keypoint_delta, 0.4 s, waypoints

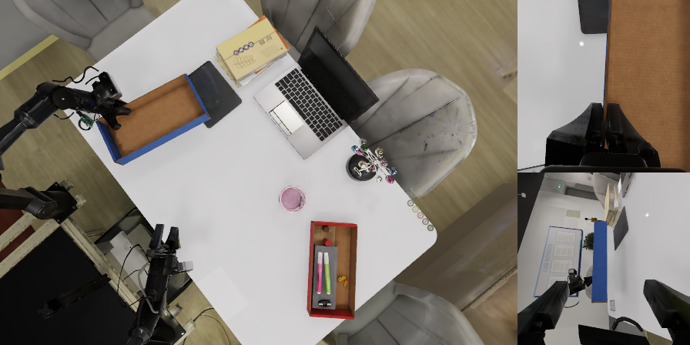R -268 904 -90, 13 14 98, 12 98 -16, 85. L -424 943 284, 42 90 12, 47 -11 -87, 2. Camera 1063, 0 100 9, 100 0 0

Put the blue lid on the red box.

R500500500499496500500505499 L631492414512493489520494483
